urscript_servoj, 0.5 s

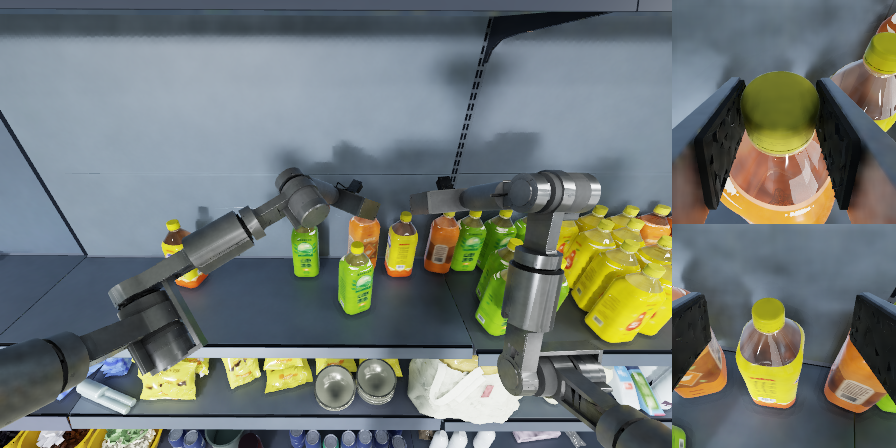R joints 154 -93 -89 -95 4 101 -5, 688 -242 292, 84 13 -53, 16 -99 0, 65. L joints -149 -107 146 -63 -19 55 -25, 753 -99 246, 64 -55 -54, -65 -76 0, 31. Torso joints 407. Base. Head 0 34. Camera 57 0 653, 83 -2 -55, -2 -100 0
servoj([2.6885, -1.6308, -1.5538, -1.6578, 0.0727, 1.7704, -0.0804]) # right
rq_move(78) # right
servoj([-2.6024, -1.8722, 2.5498, -1.0986, -0.3354, 0.9636, -0.4386]) # left
rq_move(171) # left
set_torso([0.407])
set_base([0.000, 0.000, 0.0000])
set_head([0.0000, 0.5921])

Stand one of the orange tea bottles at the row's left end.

servoj([2.6605, -1.6314, -1.5280, -1.7015, 0.1696, 1.7954, -0.1424]) # right
rq_move(77) # right
servoj([-2.5681, -1.7704, 2.5469, -1.2728, -0.3842, 1.0191, -0.4144]) # left
rq_move(255) # left
set_base([0.000, 0.000, -0.0019])
set_head([-0.0001, 0.5901])
